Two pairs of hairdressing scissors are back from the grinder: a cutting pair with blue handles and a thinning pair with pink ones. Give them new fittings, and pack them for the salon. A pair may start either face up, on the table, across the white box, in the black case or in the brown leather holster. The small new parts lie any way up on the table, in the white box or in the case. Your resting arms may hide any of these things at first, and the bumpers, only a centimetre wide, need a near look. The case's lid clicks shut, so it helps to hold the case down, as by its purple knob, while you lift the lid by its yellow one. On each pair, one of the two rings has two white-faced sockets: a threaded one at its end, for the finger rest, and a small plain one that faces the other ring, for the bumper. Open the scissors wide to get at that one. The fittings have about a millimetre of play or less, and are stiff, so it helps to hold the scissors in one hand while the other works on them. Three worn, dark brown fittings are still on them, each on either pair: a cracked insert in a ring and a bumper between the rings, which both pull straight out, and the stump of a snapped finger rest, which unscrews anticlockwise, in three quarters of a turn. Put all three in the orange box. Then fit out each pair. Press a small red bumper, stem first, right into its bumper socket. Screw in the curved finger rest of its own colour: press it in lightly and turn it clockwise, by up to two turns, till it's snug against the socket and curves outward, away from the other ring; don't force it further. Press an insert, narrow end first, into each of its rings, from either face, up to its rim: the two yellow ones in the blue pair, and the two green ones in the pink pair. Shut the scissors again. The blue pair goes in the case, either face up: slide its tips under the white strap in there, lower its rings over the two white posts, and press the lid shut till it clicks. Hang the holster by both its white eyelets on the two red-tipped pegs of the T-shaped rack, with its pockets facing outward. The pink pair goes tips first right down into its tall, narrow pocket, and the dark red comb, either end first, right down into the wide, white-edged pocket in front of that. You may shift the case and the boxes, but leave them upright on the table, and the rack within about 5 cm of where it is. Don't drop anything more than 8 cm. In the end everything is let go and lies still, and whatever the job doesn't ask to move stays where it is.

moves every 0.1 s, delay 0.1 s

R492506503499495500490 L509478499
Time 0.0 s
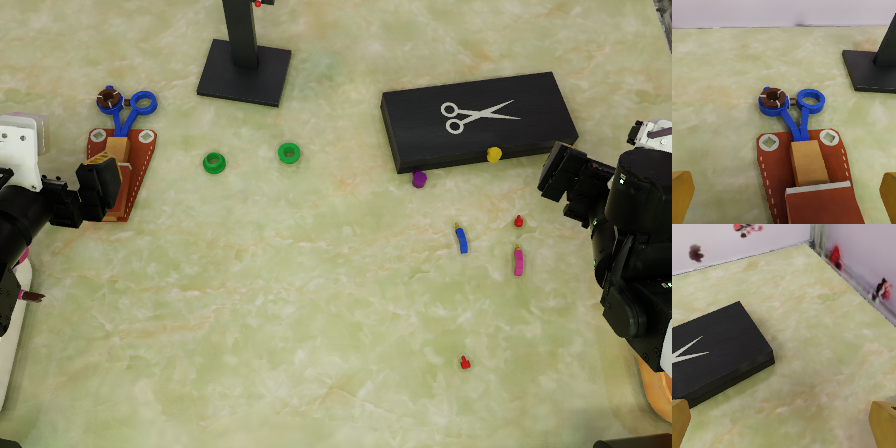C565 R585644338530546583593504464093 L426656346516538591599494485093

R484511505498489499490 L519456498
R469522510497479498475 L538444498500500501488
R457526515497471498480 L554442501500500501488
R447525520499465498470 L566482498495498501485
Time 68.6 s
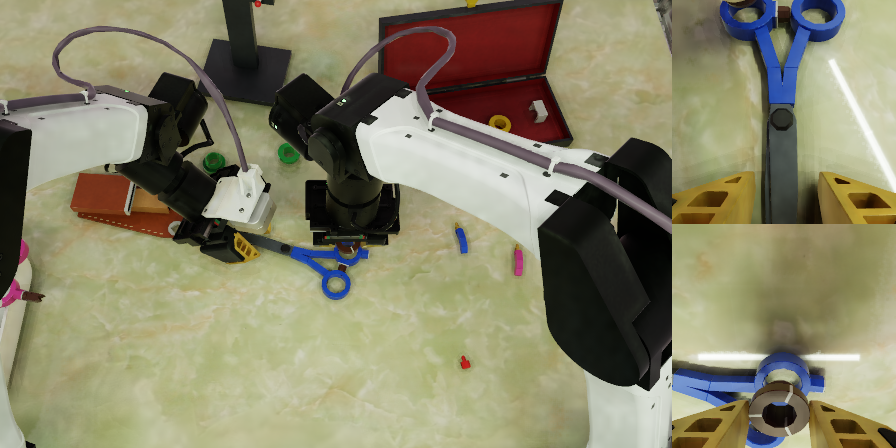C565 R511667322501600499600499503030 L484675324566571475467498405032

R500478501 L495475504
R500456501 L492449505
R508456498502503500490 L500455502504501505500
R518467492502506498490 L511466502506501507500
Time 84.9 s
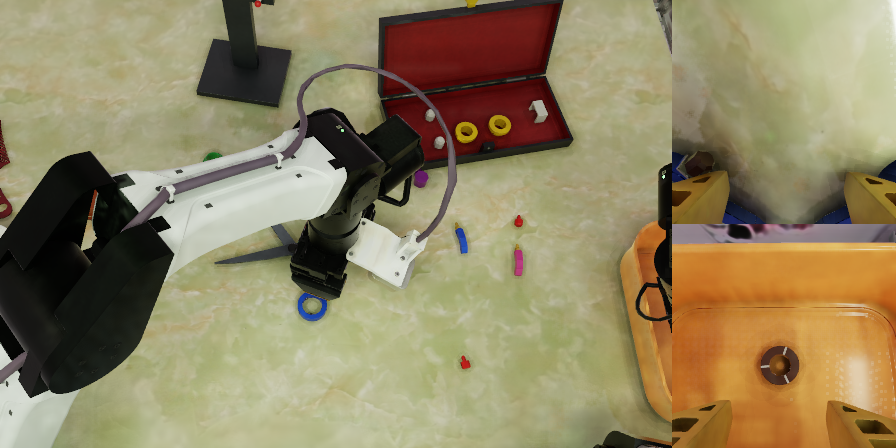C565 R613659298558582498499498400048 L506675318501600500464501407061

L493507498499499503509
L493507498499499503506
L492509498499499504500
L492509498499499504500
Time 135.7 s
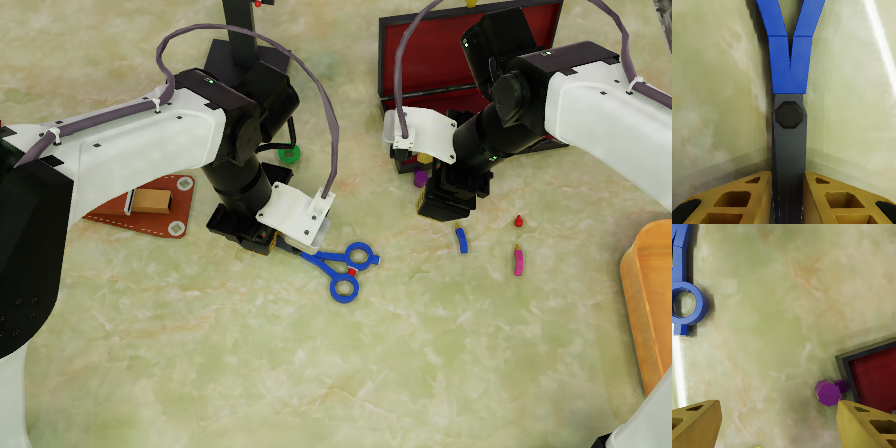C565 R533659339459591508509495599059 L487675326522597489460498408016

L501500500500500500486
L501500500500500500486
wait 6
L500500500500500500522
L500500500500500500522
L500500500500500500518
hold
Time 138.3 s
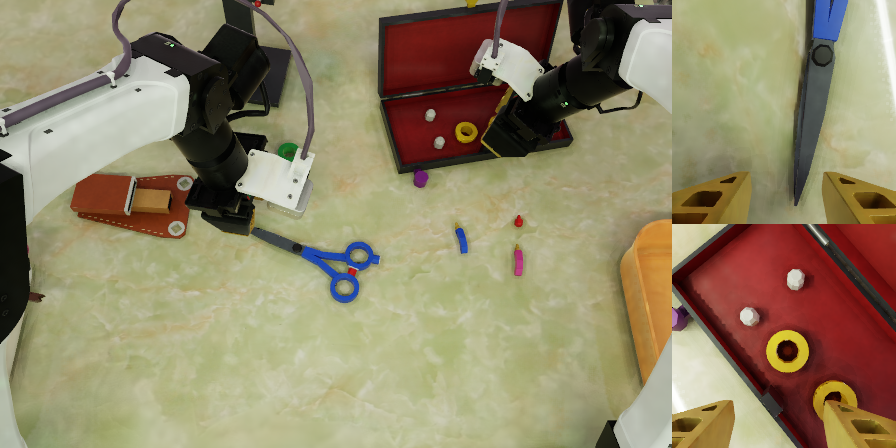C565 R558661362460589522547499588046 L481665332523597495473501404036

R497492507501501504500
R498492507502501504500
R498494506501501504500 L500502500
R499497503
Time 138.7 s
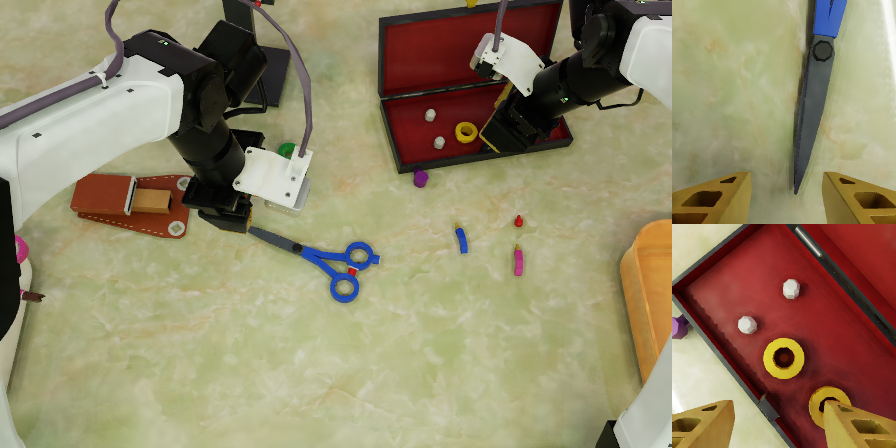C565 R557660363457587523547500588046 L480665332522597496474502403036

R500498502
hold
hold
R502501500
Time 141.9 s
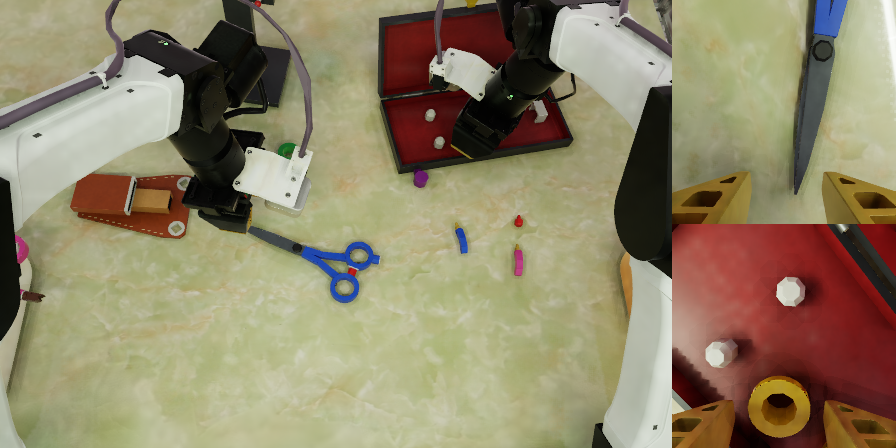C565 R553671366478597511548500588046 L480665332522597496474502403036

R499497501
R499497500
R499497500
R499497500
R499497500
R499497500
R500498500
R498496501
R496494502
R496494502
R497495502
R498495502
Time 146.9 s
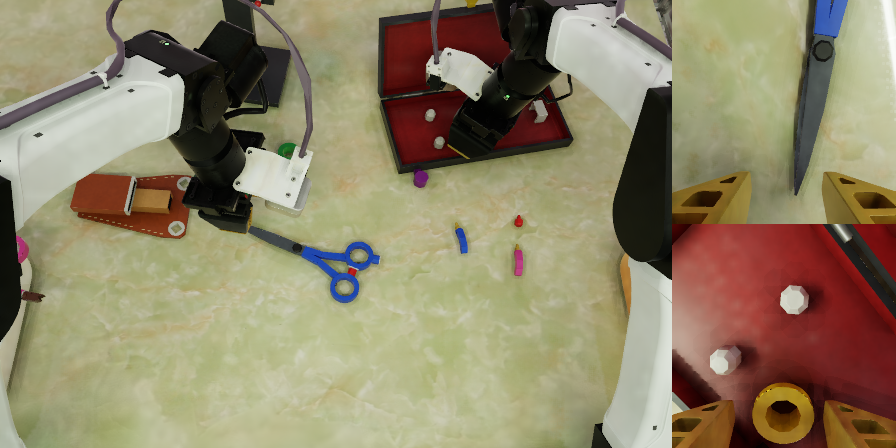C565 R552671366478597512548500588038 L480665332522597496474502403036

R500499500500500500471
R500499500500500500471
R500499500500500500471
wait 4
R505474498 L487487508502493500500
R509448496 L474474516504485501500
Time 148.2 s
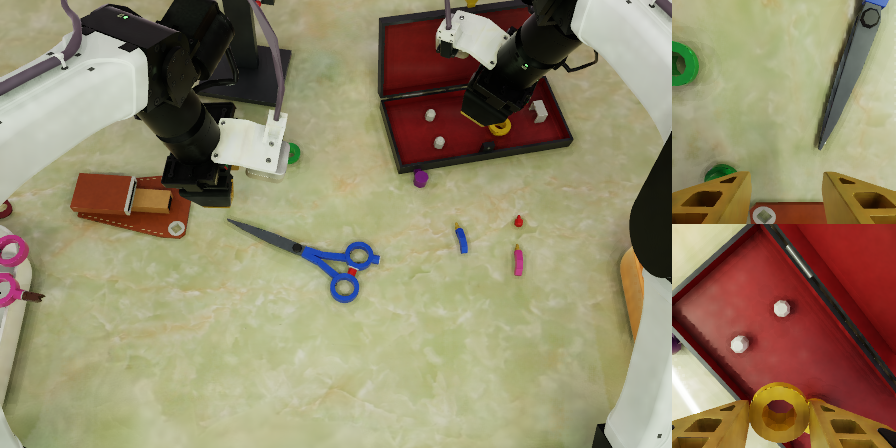C565 R552654366477596518544494590030 L471656341524597506494508400036

R449500427491459499490 L485484497501494504500
R441499422493453500490 L489491494500496504500
R441502421494451500490 L489491495500497503500
R445506422494451500490 L490490496501497503500
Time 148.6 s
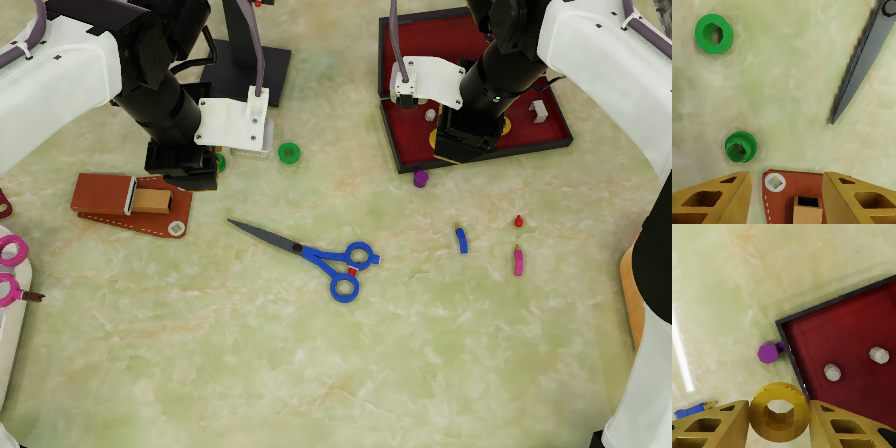C565 R537652348474596506509496600030 L470654341523597507498508400036

R451517427494453500490 L491490497501498503500
R456526431493456499490 L494491497
R469535446494466499490 L496495499
R479538462496475500490 L499498500
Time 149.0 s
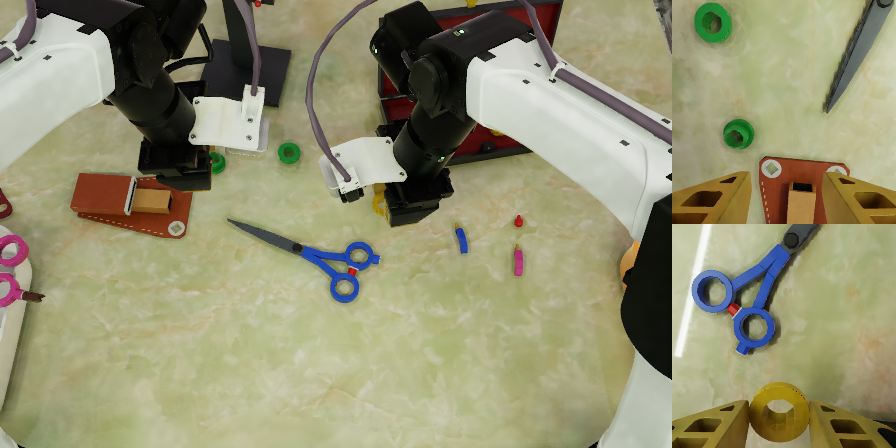C565 R520655327476597491464500593030 L468652340520598508499509400036

R490529481497485501490
R494519493499491501490
R496512498499495501490
R498512496497496500490
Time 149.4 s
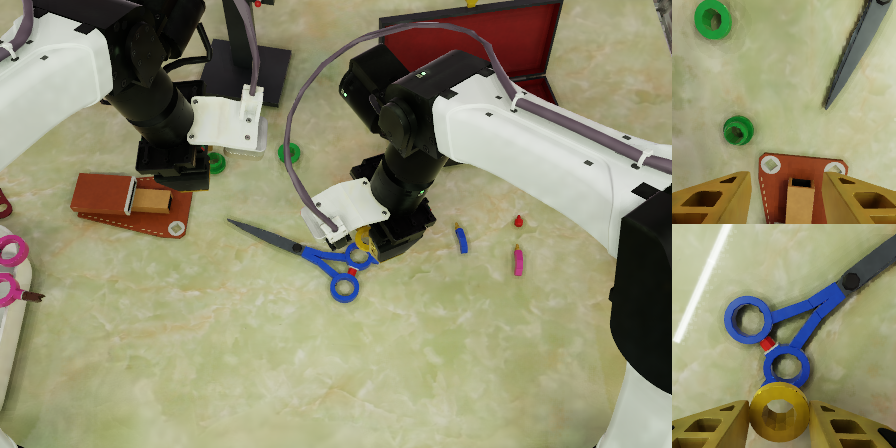C565 R516661321477597487451500587030 L468652339520598508499509400036

R499512495497497500490
R499512494496497499490
R500512494496498499490
R500512494496498499490
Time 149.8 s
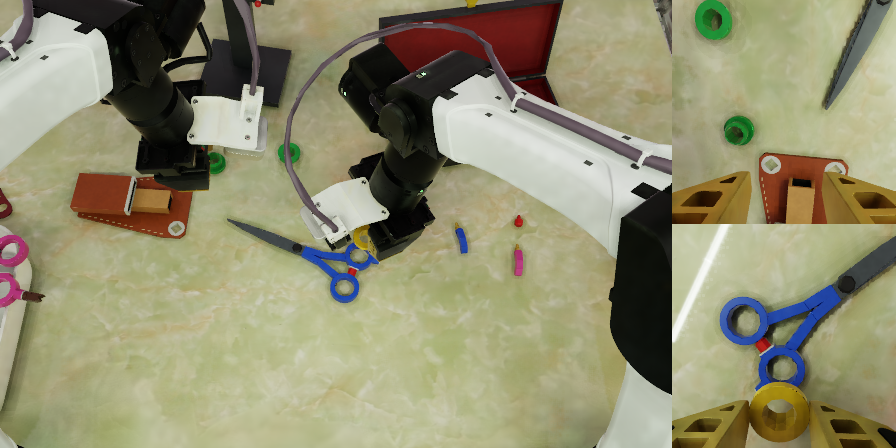C565 R516661321477596487449499586030 L468651340520598508499509400036

R500510495497499499490
R500507497
R500502499
hold
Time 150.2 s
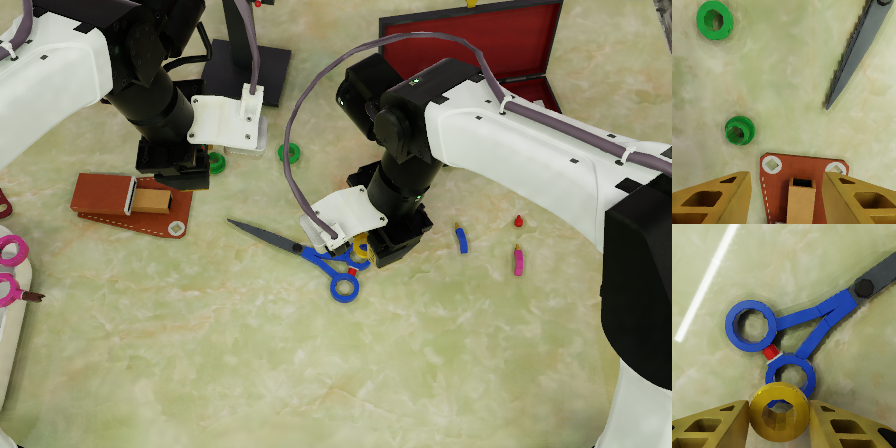C565 R516664320477596484448502585030 L468651340520598509499509400036

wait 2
R499504501
R498507502502500499490
R498510502
R497511503503500499490
R499507504503501499490
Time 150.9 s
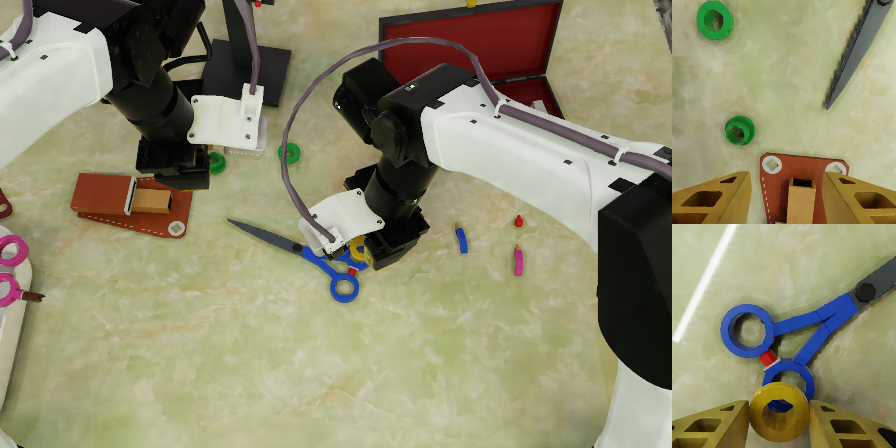C565 R515665319477596484447501585030 L468651340520598509499509400036

R500507505503501499490
R501508504503501499490
R502508504
R502506503
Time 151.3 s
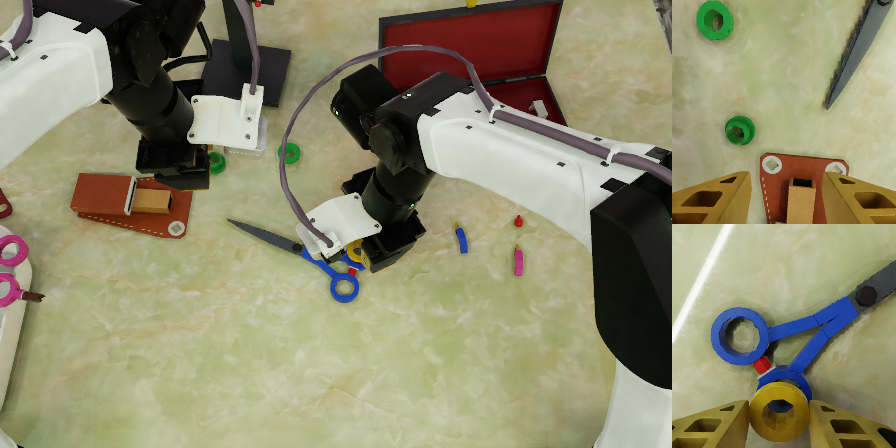C565 R514668320476596486447500585030 L468651340520598509499509400036

R502503504
R502502504
R502502503
R503502503501501497490
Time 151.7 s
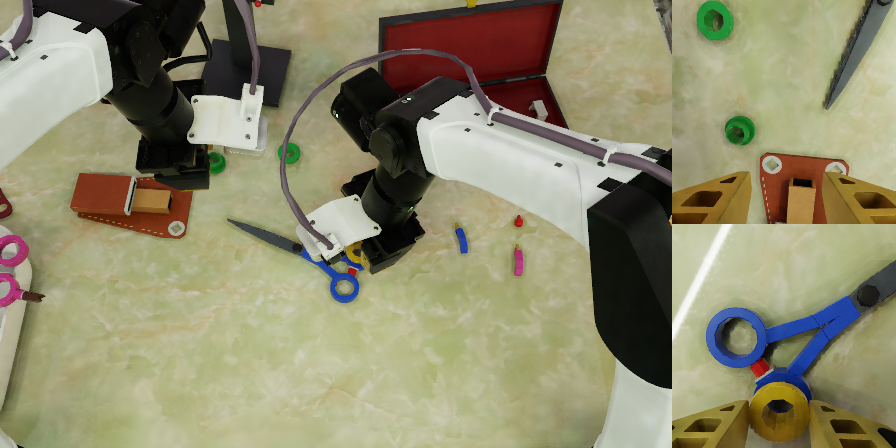C565 R514668320476596486447499585030 L468651340520598509499509400036

R503502502501501497490
R503501502
R502500502
R501499502
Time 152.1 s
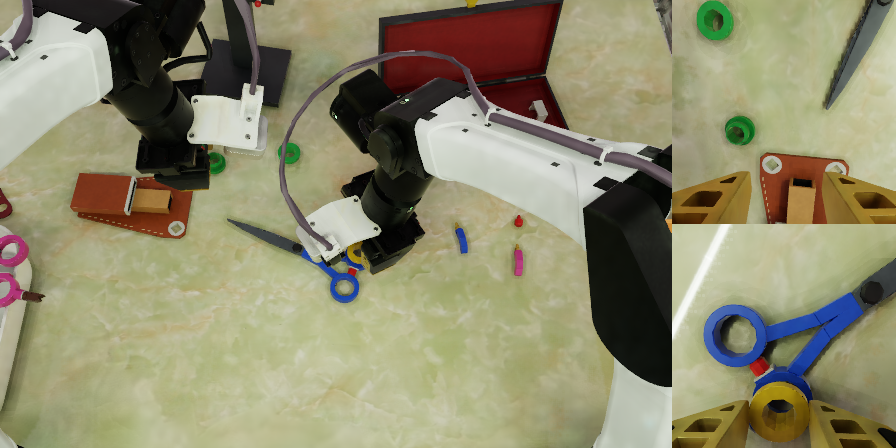C565 R515669320477596487447499585030 L468651340520598509499509400036

R501499501
hold
hold
hold
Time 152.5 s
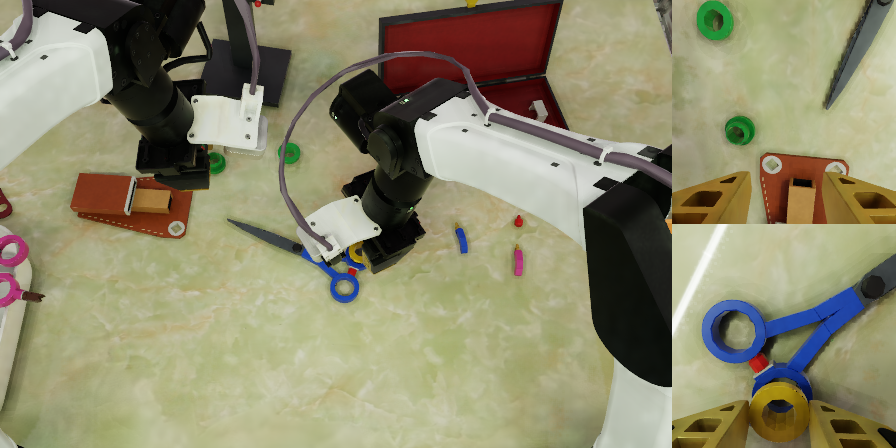C565 R515669320478597487447499585030 L468651340520598509499509400036

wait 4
R499501501
R499504501
R499505501
R499507501
R498509501
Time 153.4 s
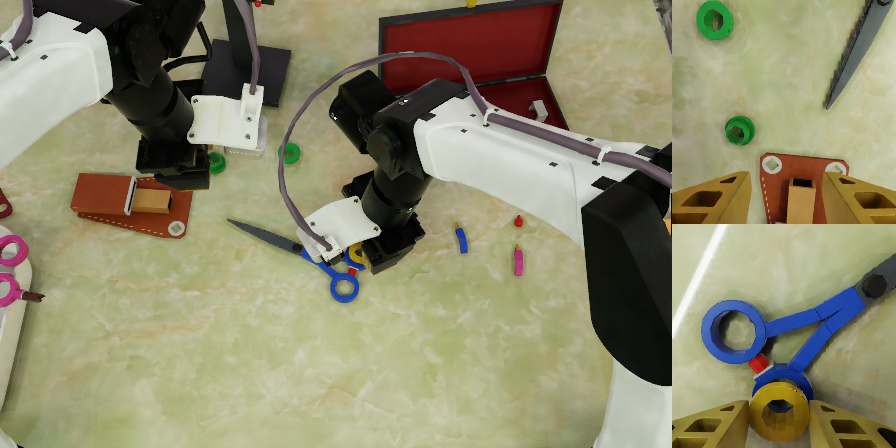C565 R515670320479597487447500585030 L468651340520598509499509400036

R499511502
R499510501
R500508501
R500507500
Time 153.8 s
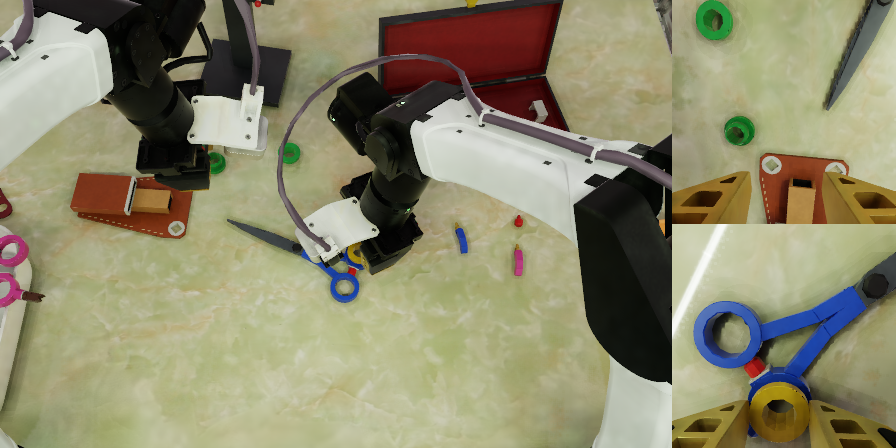C565 R515671321479597487447500585030 L468651340520598508499509400036

R500507500
R500507500
R500507500
R500506500
R501505499
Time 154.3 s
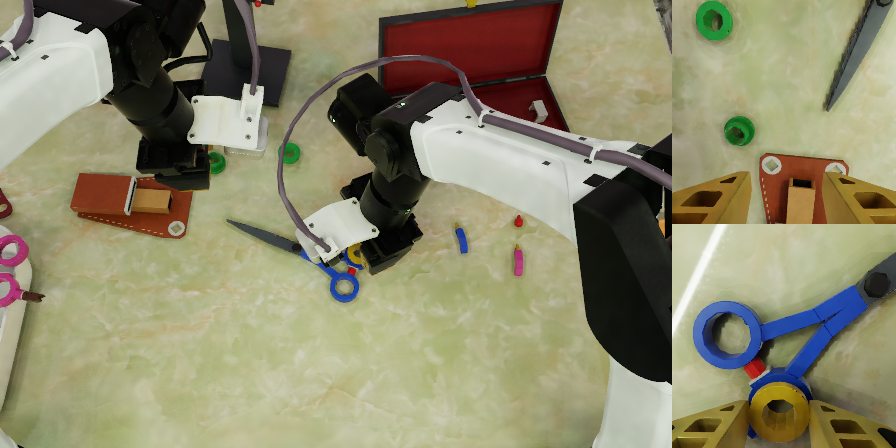C565 R515671321479597487447499585030 L468651340520598508499509400036

R501504499
R500502500
R501502499
R501502499
R501502499
R501502499
R501502499
R501502499
R501502499
R501502499
R501502499
R500501500
R500500500
R500500500500500500514
R500500500500500500513
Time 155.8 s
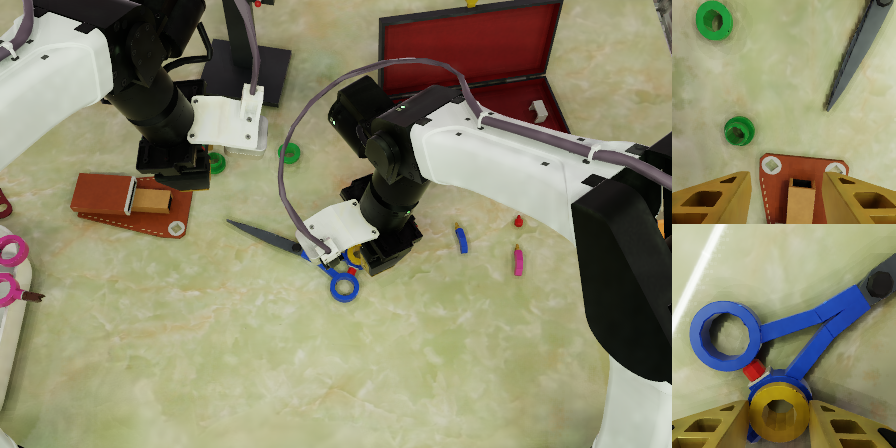C565 R515672321478597488447499585030 L468651340520598508499509400036

R500500500500500500511
hold
R499494502
R499493502
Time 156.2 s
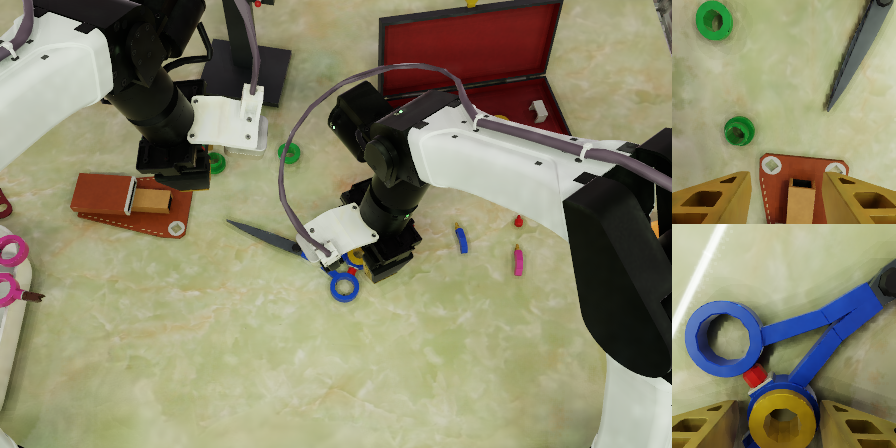C565 R515674320479597487447500585041 L468651340520598508499509400036

R499473502
R499453502
R506460508501508501500
R514474511501515501500
R529486516499529500500
R540490524498540499500
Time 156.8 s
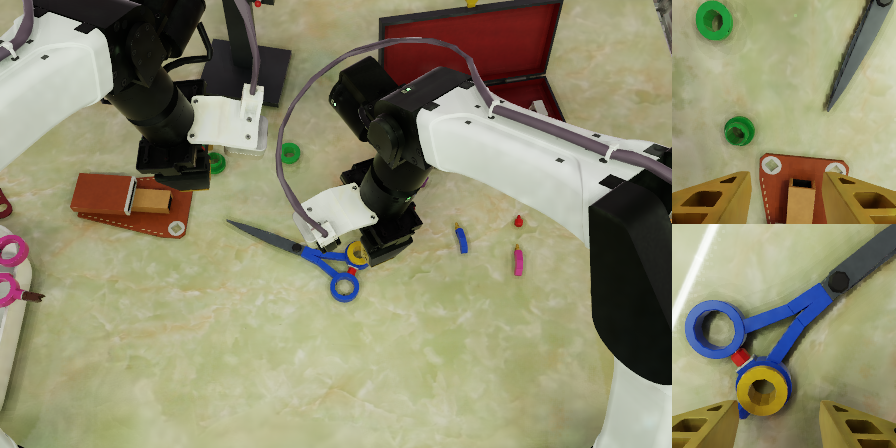C565 R515667324477597490453498588041 L468651340520598508499509400036

R543487532500547500500
R540481539503550501500
R538479541504551501500
R538480541504552501500
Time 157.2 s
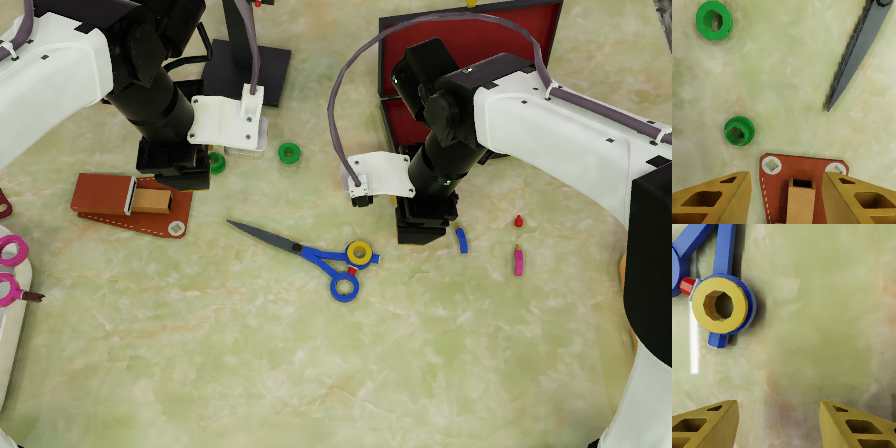C565 R529667332476597497497503600041 L468651340520598508499509400036

R539481541504553501500
R539480543505553501500
R540478545506553500500
R540475548507553500500
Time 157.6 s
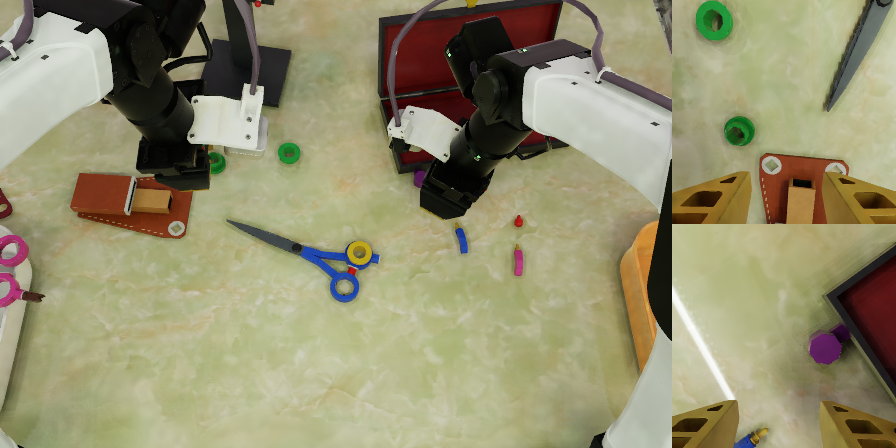C565 R541666341479598506546504589041 L468651340520598508499509400036

R540475551508554500500
R542479550507554499500
R544485547505554499500
R545490545503554499500
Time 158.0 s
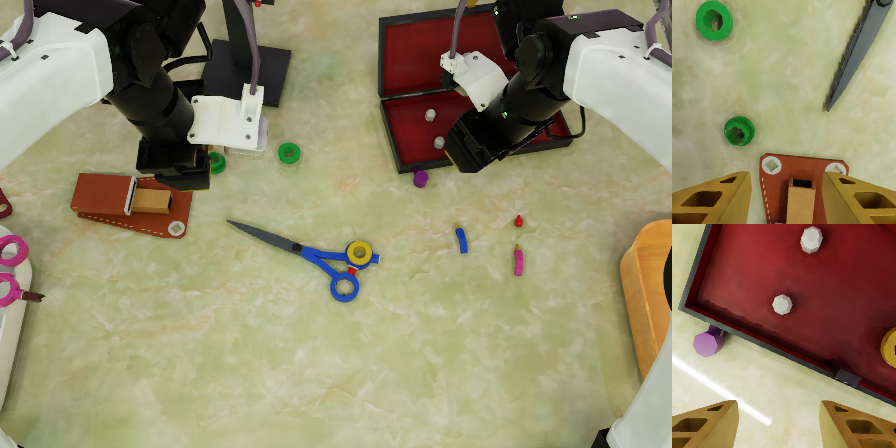C565 R552660354486597520584501554041 L468651340520598508499509400036

R540493536501547499500
R534493528500540499500
R523494514499526498500
R515496505499516498500
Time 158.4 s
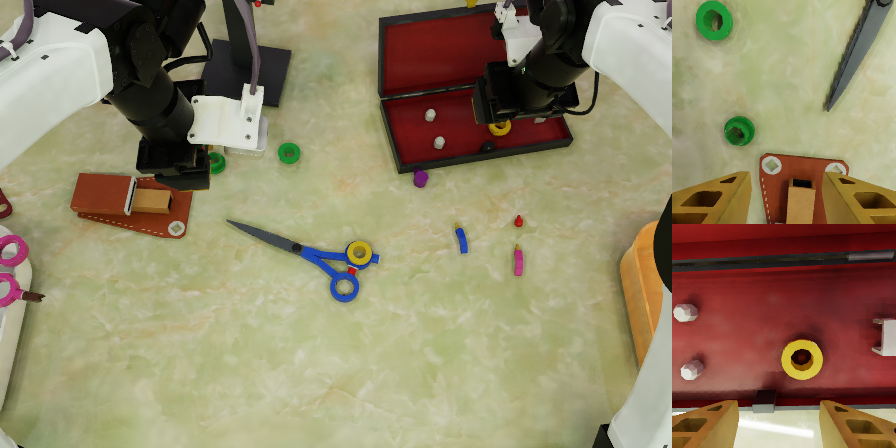C565 R562659367495596526599501514041 L468651340520598508499509400036

R510497500499509498500
R509497500499506498500
R508497501500504497500
R508497501500503497500
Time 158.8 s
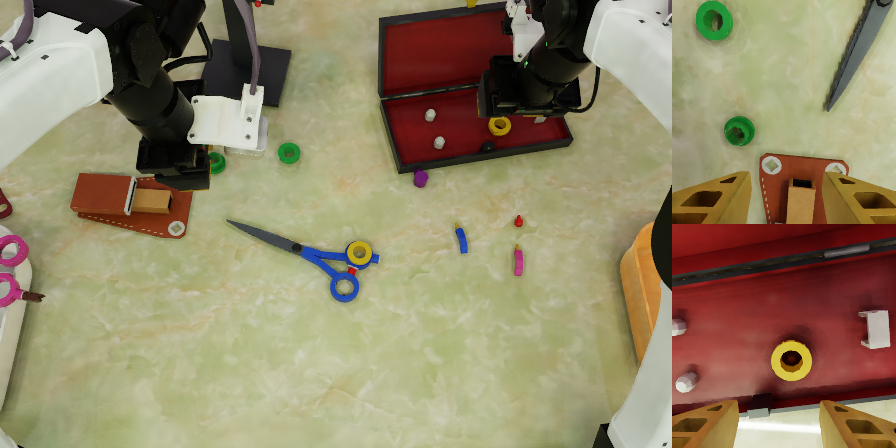C565 R563659367497597526600501506041 L468651340520598508499509400036

R507497502500502498500
R505497502
R503498502
hold
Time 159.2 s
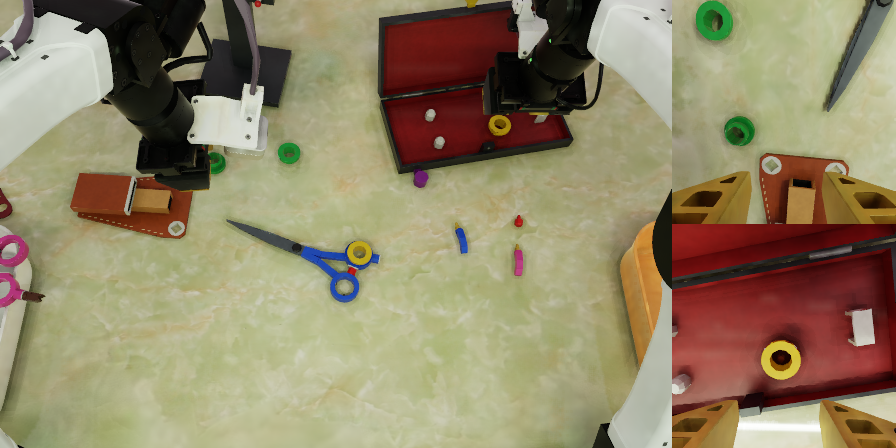C565 R565658367500597526600499504041 L468651340520598508499509400036

R500502499
hold
hold
hold
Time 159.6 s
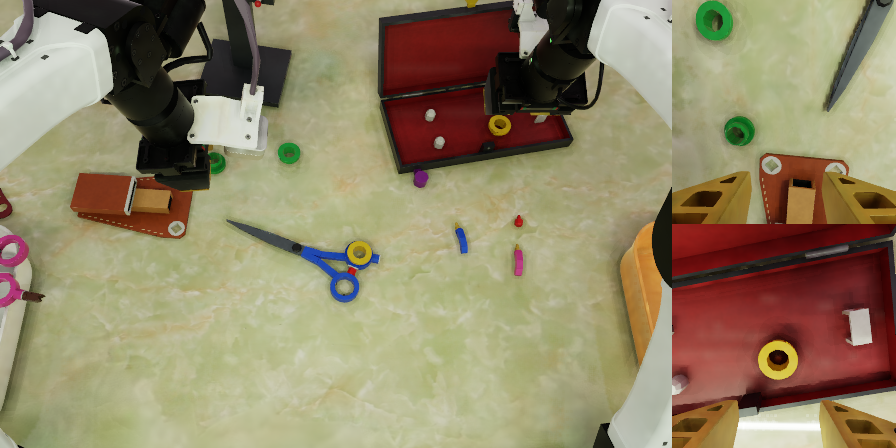C565 R565658367500597525600499503041 L468651340520598508499509400036

R499510503
R498518505
R498524505
R498524507
R497521508
R497517508503500500500
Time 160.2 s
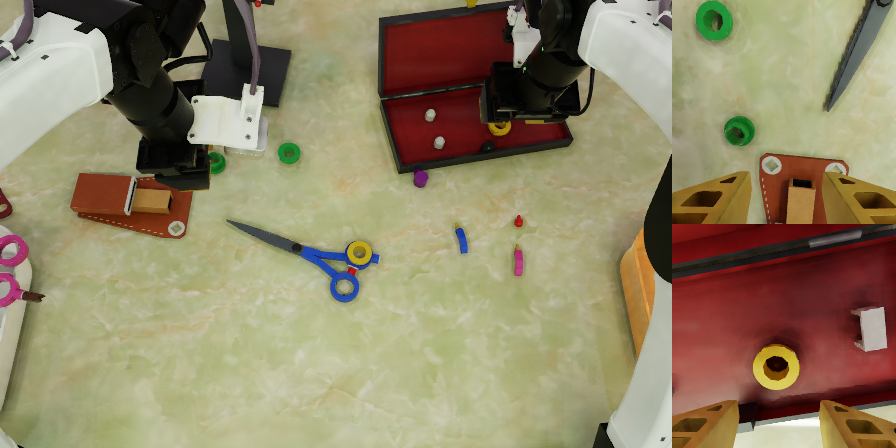C565 R565664367500597522600499503041 L468651340520598508499509400036

R497515508503500500500
R497514507503500500500
R498515506
R498515505
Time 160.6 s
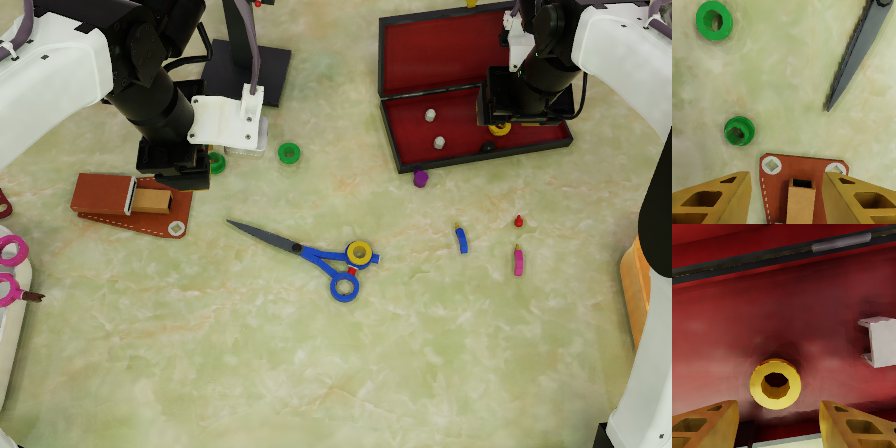C565 R565667369500597523600499503041 L468651340520598508499509400036

R498514505
R498511505
R498508504
R499507503
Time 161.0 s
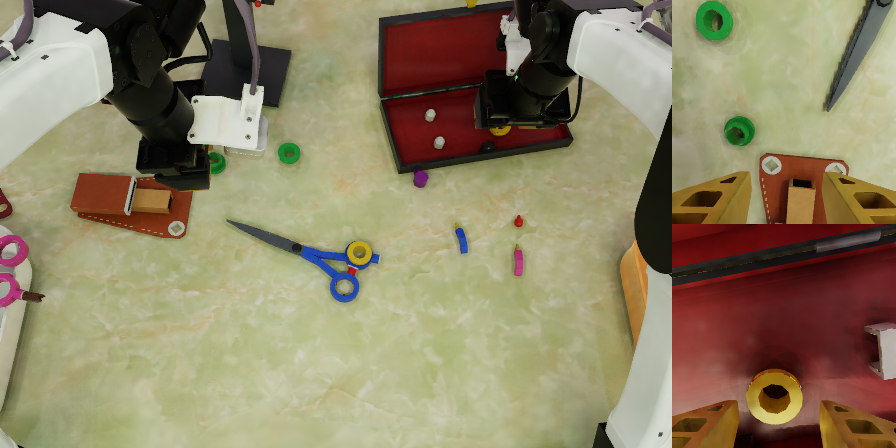C565 R565669369500597523600499503041 L468651340520598508499509400036

R498506503
R498506502
R498506502
R499505502
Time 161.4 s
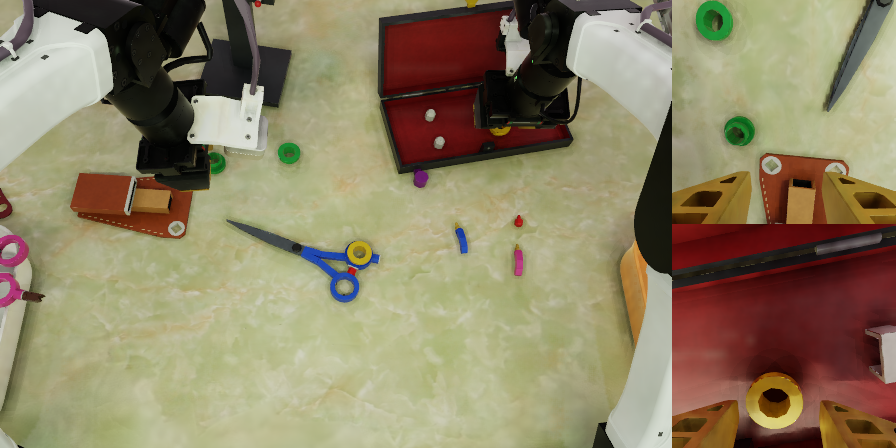C565 R565670370500597524600499503041 L468651340520598508499509400036

R500502502
R499501502
hold
hold
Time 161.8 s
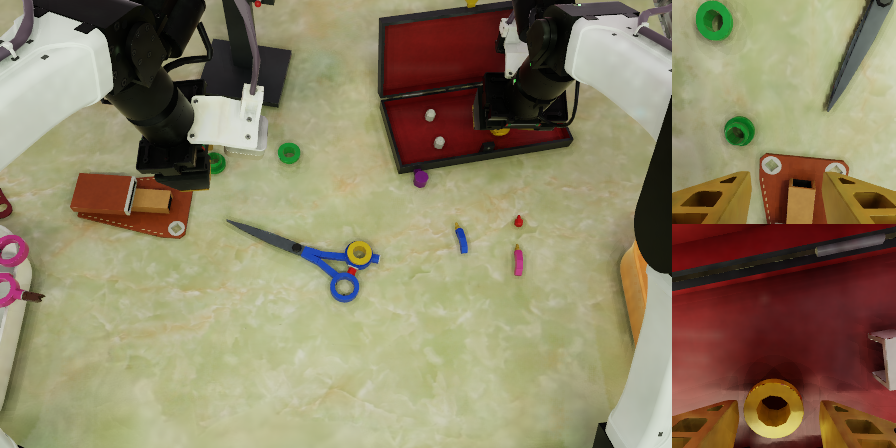C565 R565671370500597525600499503041 L468651340520598508499509400036

hold
hold
hold
R500500499500499500460
R500500499500500500460
